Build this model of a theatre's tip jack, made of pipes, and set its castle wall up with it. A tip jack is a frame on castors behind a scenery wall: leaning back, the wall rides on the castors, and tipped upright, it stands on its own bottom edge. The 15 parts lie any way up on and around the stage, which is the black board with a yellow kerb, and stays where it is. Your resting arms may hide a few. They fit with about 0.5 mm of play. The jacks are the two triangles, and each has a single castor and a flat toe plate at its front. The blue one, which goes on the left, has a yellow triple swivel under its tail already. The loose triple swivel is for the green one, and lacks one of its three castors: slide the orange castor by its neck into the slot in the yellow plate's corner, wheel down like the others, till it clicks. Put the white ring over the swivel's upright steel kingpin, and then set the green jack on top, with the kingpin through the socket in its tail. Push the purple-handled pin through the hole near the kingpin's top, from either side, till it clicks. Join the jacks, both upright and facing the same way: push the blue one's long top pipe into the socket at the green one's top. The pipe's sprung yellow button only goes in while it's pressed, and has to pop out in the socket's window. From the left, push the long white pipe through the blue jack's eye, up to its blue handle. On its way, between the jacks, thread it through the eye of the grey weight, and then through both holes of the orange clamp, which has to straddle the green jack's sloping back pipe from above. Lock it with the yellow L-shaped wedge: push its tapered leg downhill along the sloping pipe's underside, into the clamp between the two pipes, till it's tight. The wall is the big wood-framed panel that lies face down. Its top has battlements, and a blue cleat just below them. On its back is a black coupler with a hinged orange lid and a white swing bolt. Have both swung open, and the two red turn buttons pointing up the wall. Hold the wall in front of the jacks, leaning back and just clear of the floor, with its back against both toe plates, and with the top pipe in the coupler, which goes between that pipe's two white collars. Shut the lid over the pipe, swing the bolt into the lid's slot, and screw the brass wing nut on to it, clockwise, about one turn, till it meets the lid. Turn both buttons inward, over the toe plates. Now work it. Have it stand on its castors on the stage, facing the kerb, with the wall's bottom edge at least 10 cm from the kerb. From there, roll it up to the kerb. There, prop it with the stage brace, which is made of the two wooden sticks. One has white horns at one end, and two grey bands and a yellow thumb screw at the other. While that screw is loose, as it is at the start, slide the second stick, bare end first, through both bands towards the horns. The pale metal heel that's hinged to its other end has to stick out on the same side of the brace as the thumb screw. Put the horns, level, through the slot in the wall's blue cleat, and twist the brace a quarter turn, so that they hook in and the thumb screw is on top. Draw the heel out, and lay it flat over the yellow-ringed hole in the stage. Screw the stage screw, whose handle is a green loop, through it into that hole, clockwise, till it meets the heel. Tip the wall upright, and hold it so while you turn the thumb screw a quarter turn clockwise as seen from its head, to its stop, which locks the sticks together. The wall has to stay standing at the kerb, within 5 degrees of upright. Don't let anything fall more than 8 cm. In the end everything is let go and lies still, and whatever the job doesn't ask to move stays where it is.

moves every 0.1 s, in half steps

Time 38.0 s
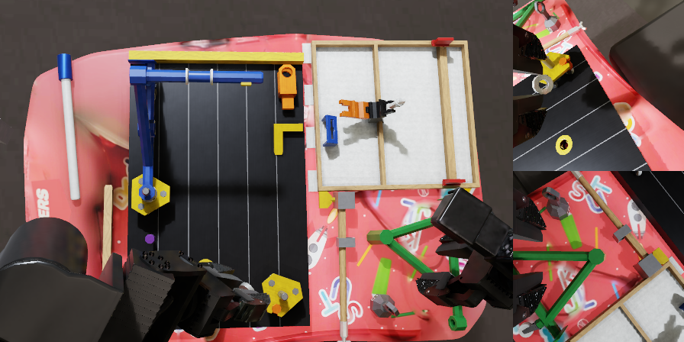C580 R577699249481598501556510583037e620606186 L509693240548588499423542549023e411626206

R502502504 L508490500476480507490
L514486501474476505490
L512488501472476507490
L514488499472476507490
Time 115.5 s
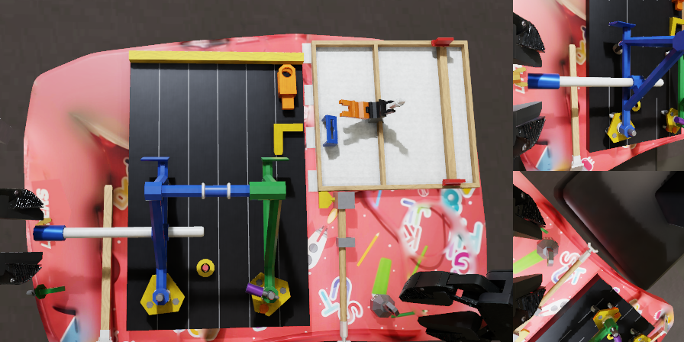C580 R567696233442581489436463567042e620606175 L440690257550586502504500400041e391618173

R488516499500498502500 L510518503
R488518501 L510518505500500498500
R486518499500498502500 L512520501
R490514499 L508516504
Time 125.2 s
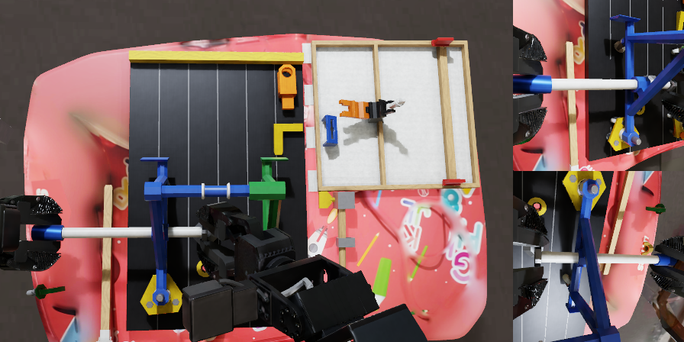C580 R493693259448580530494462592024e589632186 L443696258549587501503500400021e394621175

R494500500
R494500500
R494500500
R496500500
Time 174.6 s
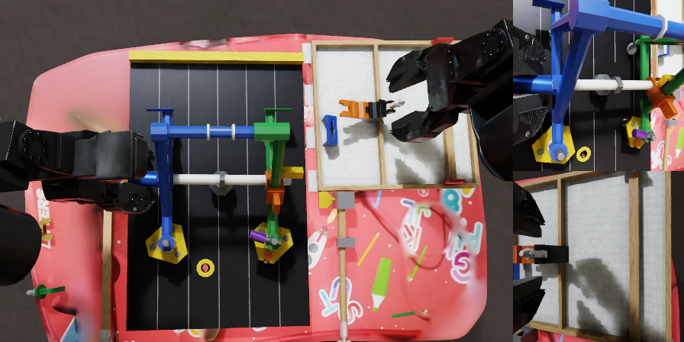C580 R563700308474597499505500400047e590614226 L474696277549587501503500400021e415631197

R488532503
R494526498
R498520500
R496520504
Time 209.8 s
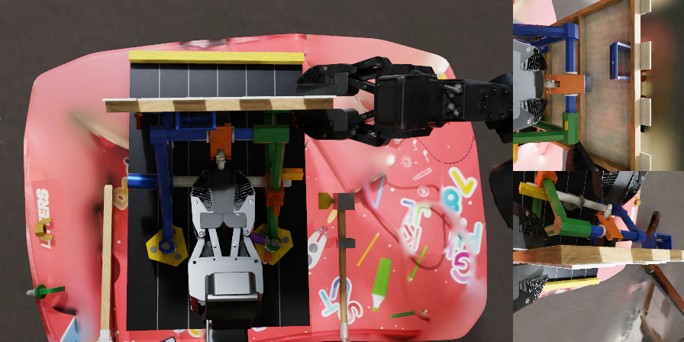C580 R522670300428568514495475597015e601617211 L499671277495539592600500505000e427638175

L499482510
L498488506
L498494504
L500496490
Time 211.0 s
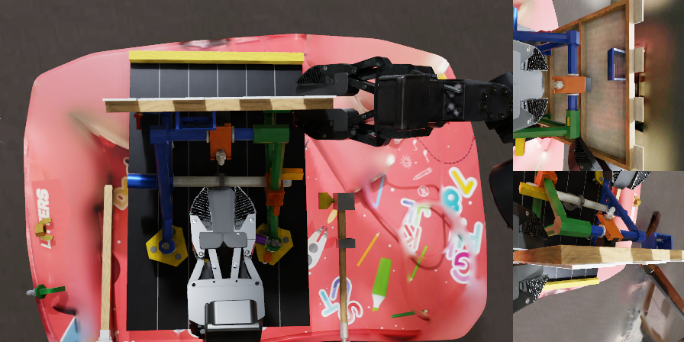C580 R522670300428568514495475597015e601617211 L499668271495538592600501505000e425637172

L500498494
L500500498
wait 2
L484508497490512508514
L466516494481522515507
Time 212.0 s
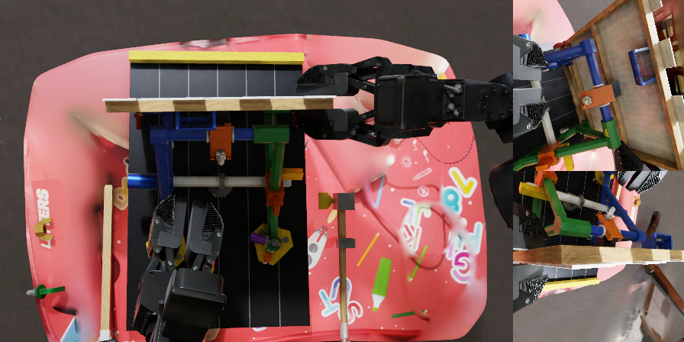C580 R522670300428568514495475597015e601617211 L488674268506559580597517480010e410631178

L454510500479522519509
L452512500479522519507
L454510502479522519509
L454510502479522521506e486486537
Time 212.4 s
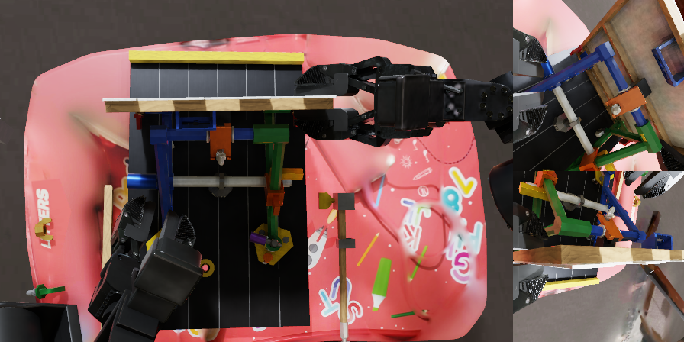C580 R522670300428568514495475597015e601617211 L479678266510574567588525460019e403627186

L456510504479522519509e490486539
L456512502479522517507
L452514502479522519509
L452514502479522521506
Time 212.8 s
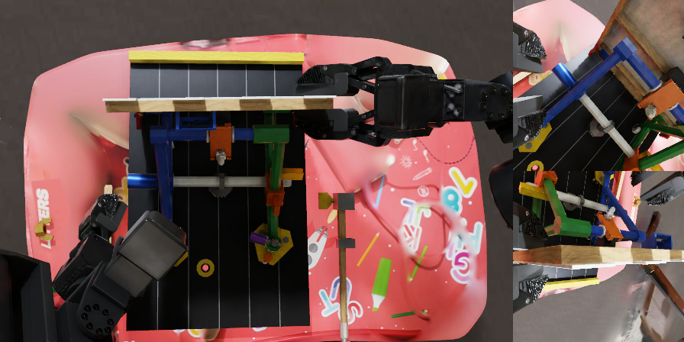C580 R522670300428568514495475597015e601617211 L470682264509585551576528441028e401623195

L456514500479522519509e483462567
L456512500479522519507e480454571
L450516500477524521509
L456516500477524521506
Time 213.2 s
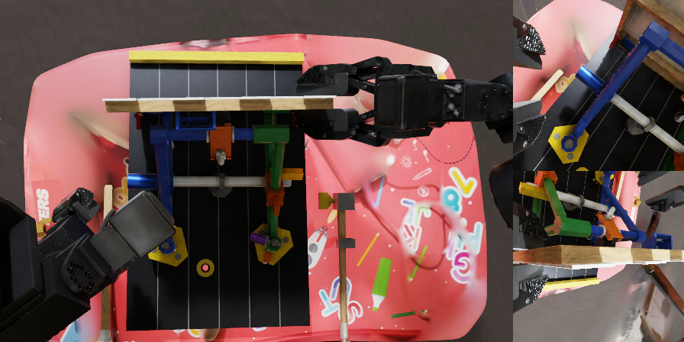C580 R522670300428568514495475597015e601617211 L460686263503594534561525425037e398615208

L456514500479524521509
L458514496479524519506
L448514501479524521509
L448514501479524523506e503426570
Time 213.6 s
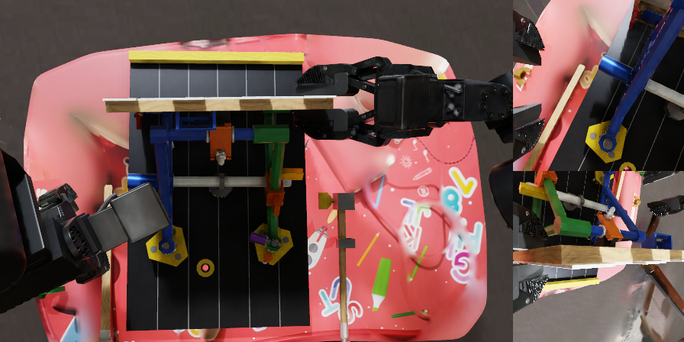C580 R522670300428568514495475597015e601617211 L452690260495598517544517412046e398603222

L448514503479524523509
L454516500479524521507
L456518502479524521505
L460520500481524519500e535438558
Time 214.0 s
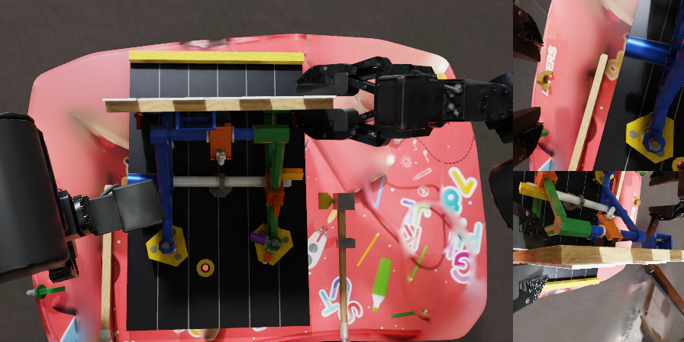C580 R522670300428568514495475597015e601617211 L443695259483599502526506404054e402592233

L472512503491516514500e528448543
L478512505495510510500
L488518503494506506500
L490518500496506506500
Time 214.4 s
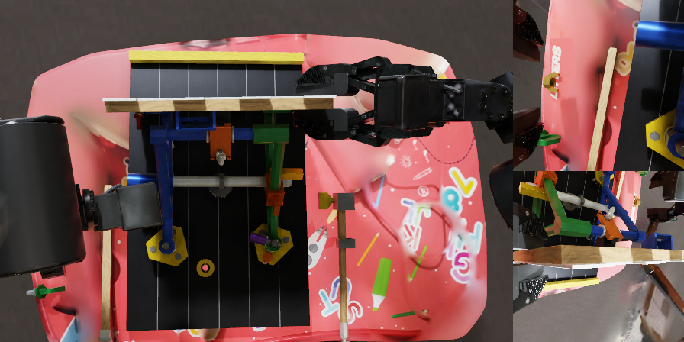C580 R522670300428568514495475597015e601617211 L439698259477597498519503402054e407586238

L494516498496504504500
L496514500496504502500e521480519
L494512502496504502500e521476519
L490510504498504504500
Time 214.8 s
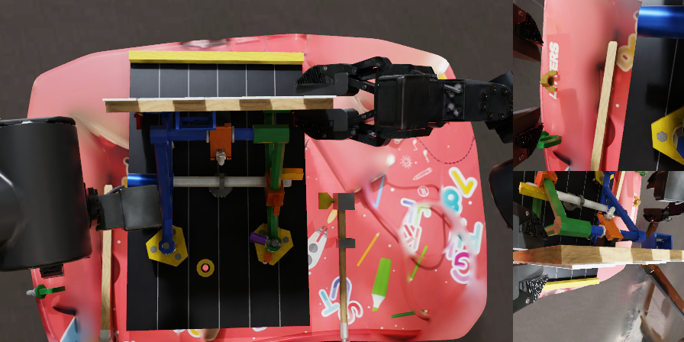C580 R522670300428568514495475597015e601617211 L438701259475597496517500401054e410584241

L492512500498504504500
L498508498
L502504498e510494507
Le506492506
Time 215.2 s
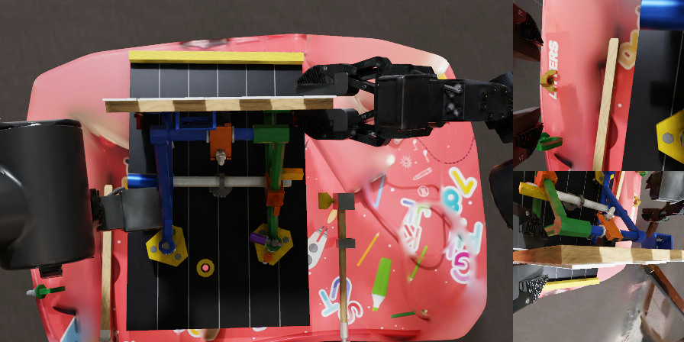C580 R522670300428568514495475597015e601617211 L438702259474596495516500401054e412583242

hold
hold
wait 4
L494516502
L490530502
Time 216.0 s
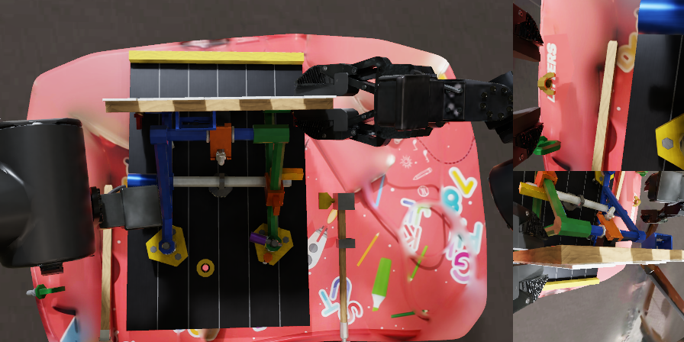C580 R522670300428568514495475597015e601617211 L437704260474596496516500401054e412584242

L490526497
L494522496
L494522500500502500500
L494522498
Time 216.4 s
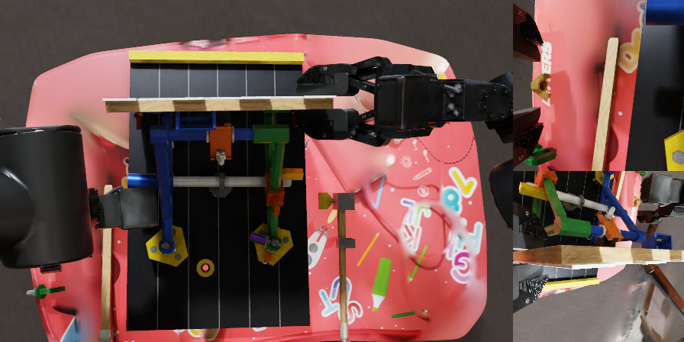C580 R522670300428568514495475597015e601617211 L436709260473596496515500401054e413586242

L494520496
L498512496
L496510496
L498512498
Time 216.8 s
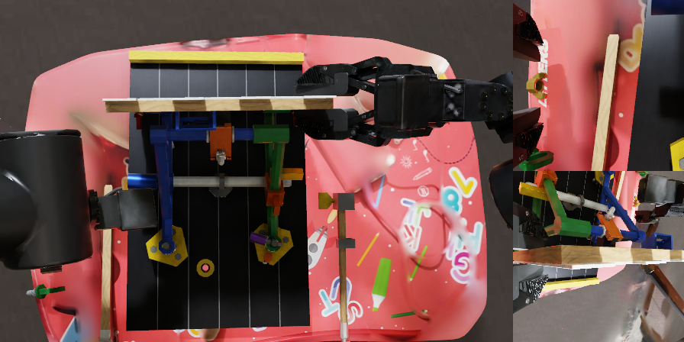C580 R522670300428568514495475597015e601617211 L435711260473596496515500401054e413587242

L496516496
L496516494
L496510496500500500462
L500504496500500500462
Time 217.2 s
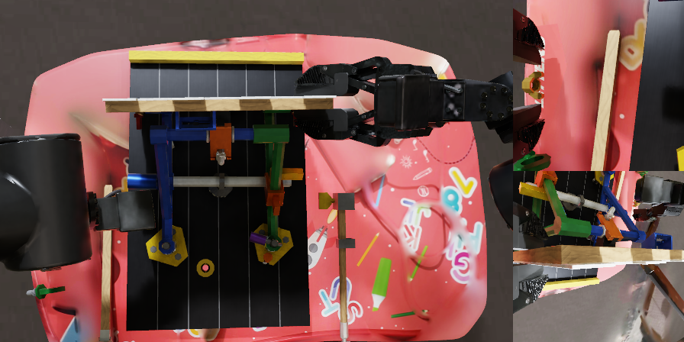C580 R522670300428568514495475597015e601617211 L435713260473596496515500401039e414588241

L500502498500500500470
L500502498500500500485
L500502498500500500485
L500500498500500500485e504496504
Le504496504
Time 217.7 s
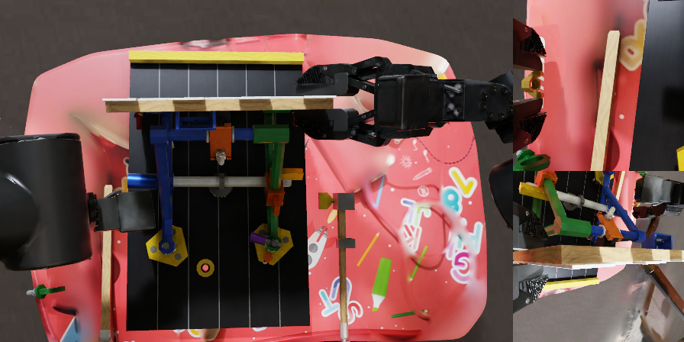C580 R522670300428568514495475597015e601617211 L435713260473596497515501401032e414588242

hold
hold
hold
L506468500504504494490
L512434501507508488490
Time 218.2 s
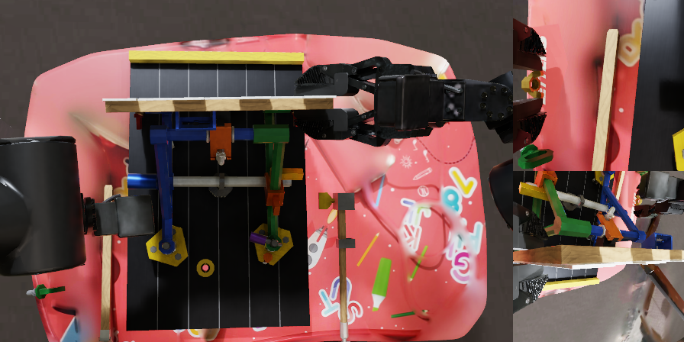C580 R522670300428568514495475597015e601617211 L436710259476597499512502401032e411585241

L522432509513512479490
L535446512517514473490
L540458506517514471490
L542462506517516473490
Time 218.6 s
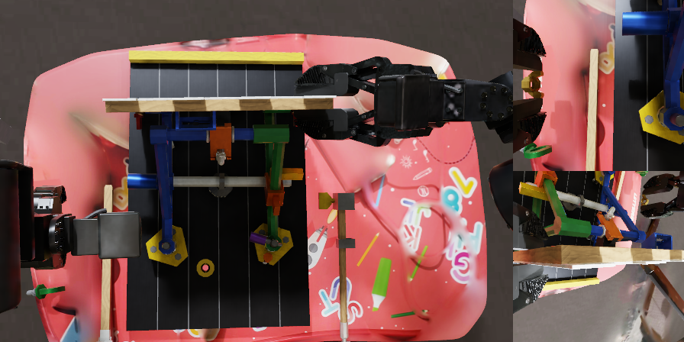C580 R522670300428568514495475597015e601617211 L444699261496599512503512401032e398576235

L544464506517516473490
L544464506519516471490e446488453
L544466506519516471490e449492450
L546468502517514473490
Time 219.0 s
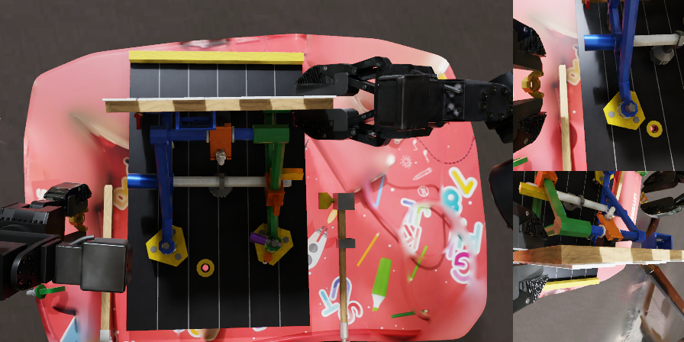C580 R522670300428568514495475597015e601617211 L454692263519595524495525403032e388573226

L546466504515514473490
L546466506517516471490
L542468506517516473490
L542468502517514473490
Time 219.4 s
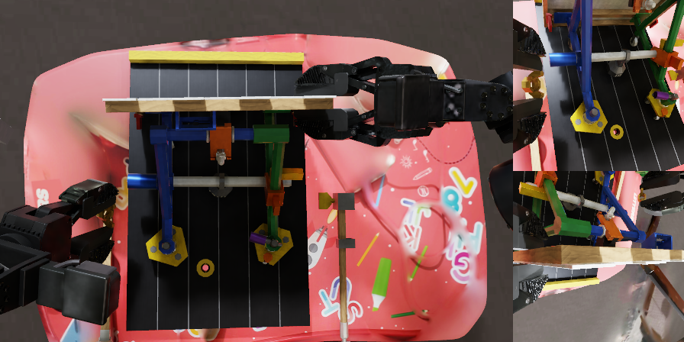C580 R522670300428568514495475597015e601617211 L465685264541585532490539408032e382572219

L544466506517514473490e476512461
L544470504517516473490
L544470506517516471490
L542470506517514473490
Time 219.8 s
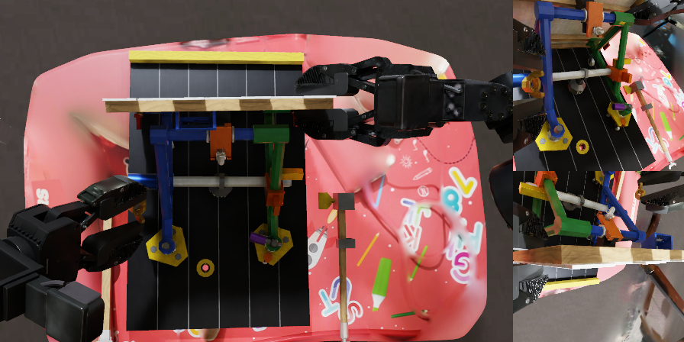C580 R522670300428568514495475597015e601617211 L475677266562570536489553416032e379575213

L540472506517514473490
L544472504515516473490
L544472506515516473490
L548468506517516473490
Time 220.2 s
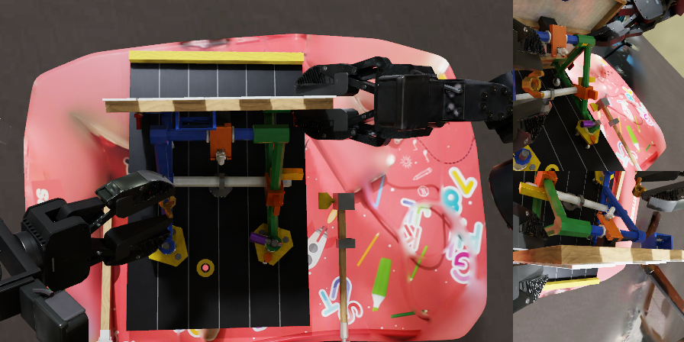C580 R522670300428568514495475597015e601617211 L485670267579551535492565424032e381578215

L546472506517516473490
L548470506517516473490e523536521
L546472508517516473490e527540523
L549472510517516471490
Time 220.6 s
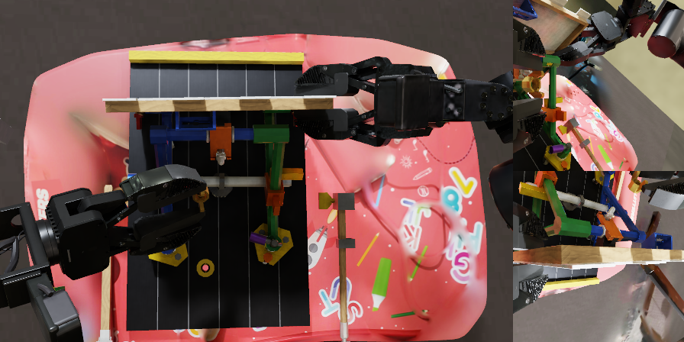C580 R522670300428568514495475597015e601617211 L495663269591529530499575434032e386584220

L535490514513510481490
L519504515506506492490
L509506512504504494490
L509502514504502494490
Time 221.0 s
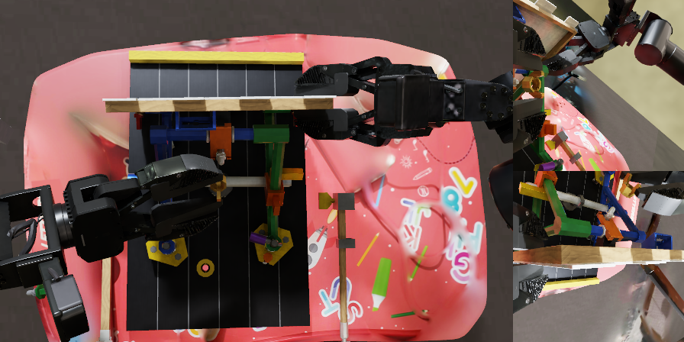C580 R522670300428568514495475597015e601617211 L499662272594520527502578438032e391589225

L508504510504504496490
L511502511504504496490
L509502512504502496490
L506502506
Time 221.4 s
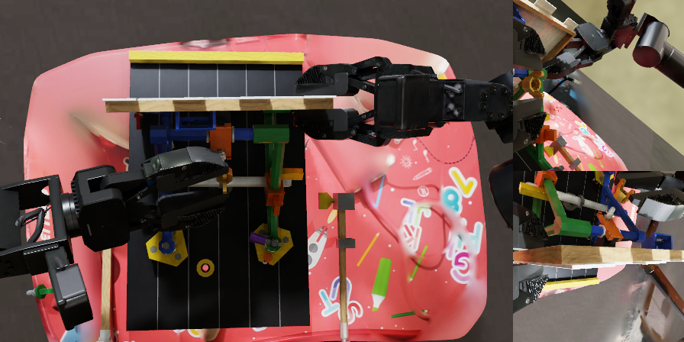C580 R522670300428568514495475597015e601617211 L501663274595516526503579439032e395591227

hold
hold
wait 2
L498504504
L494508508
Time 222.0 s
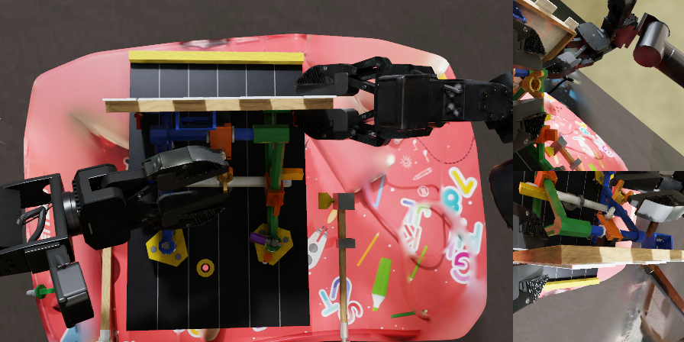C580 R522670300428568514495475597015e601617211 L500663274595516526503580440032e395592227

L496506506
L496506504502502502490
L496508506
L496506506
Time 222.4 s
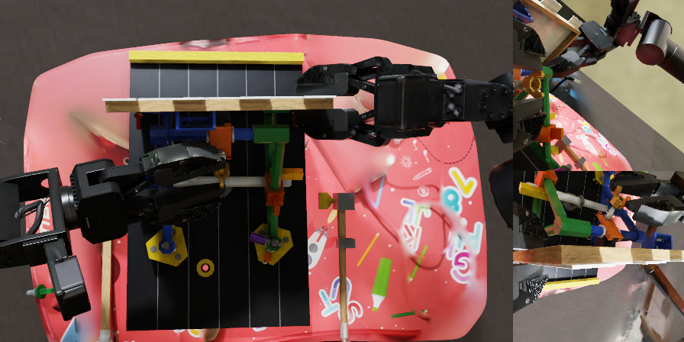C580 R522670300428568514495475597015e601617211 L500665276595516525502580440032e396592228

hold
hold
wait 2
L500502502
L500502504
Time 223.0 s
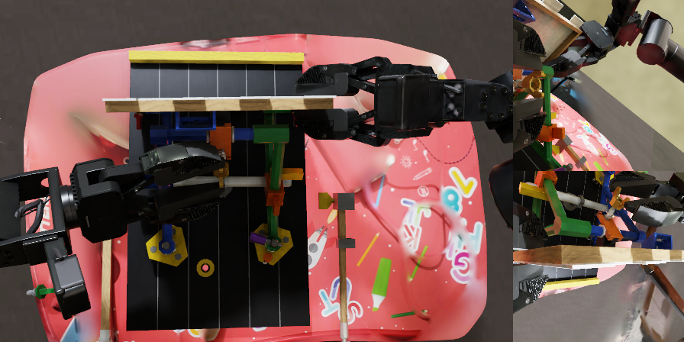C580 R522670300428568514495475597015e601617211 L500665276595517525502580440032e397593228

L500504506
L500504506
L500504506
L500502506
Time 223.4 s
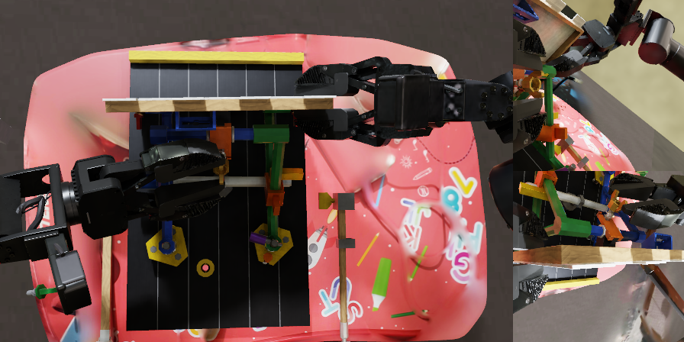C580 R522670300428568514495475597015e601617211 L500666277595517525502580440032e398593229

L500502506
L500502506
hold
hold
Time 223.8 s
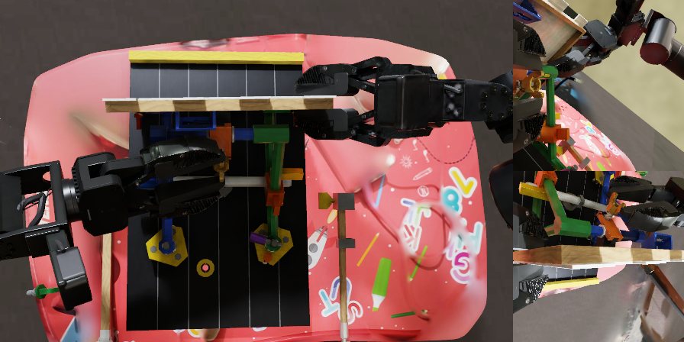C580 R522670300428568514495475597015e601617211 L500666278595517525502580440032e399594229

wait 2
L500502502
hold
L500502502
L500502504
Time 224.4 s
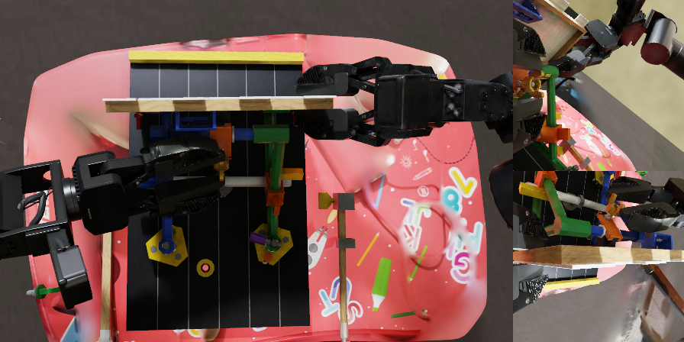C580 R522670300428568514495475597015e601617211 L500667278595517525502580440032e399594229

L500502504
L500502504
L500504504498500500490
L500504504
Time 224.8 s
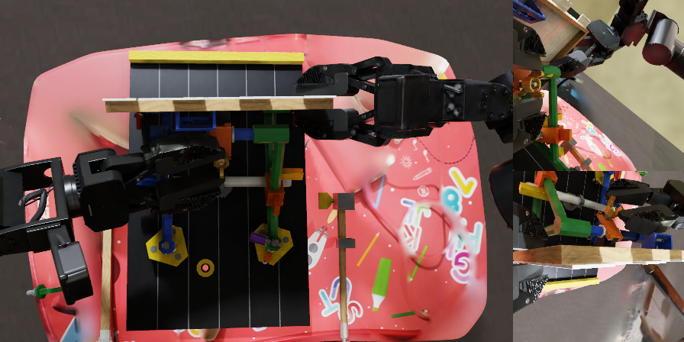C580 R522670300428568514495475597015e601617211 L500667279595516525502580440032e400594230

hold
hold
hold
hold
L498500502500500502514
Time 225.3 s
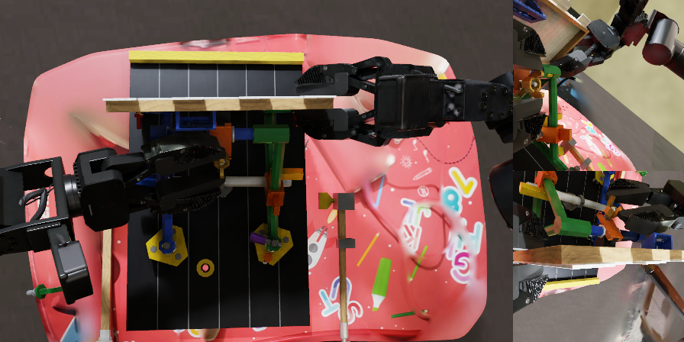C580 R523670300428568514495474597015e601617211 L500667279595517525502580439033e400595230

L498500502500500502511
L498500500500500500508
hold
hold
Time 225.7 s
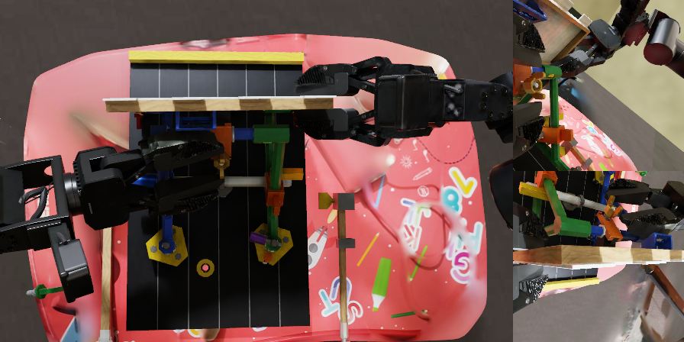C580 R523670300428568514495474597015e601617211 L500667279595517525502580439041e400594230

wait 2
L482494493
L468488492
L464486494
L482490497
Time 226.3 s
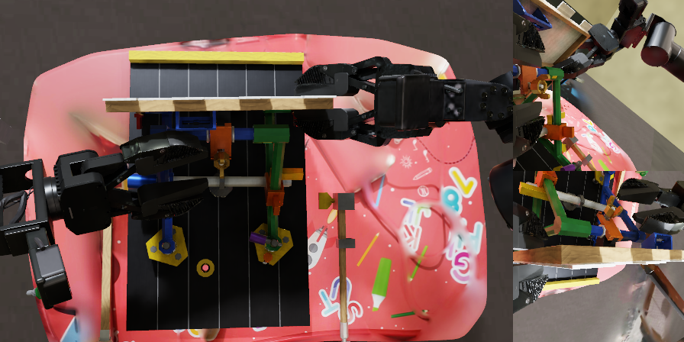C580 R523670300428568514495474597015e601617211 L494666278595517525501579439041e396592228

L492470498
L496446498
L494460506
L498486504
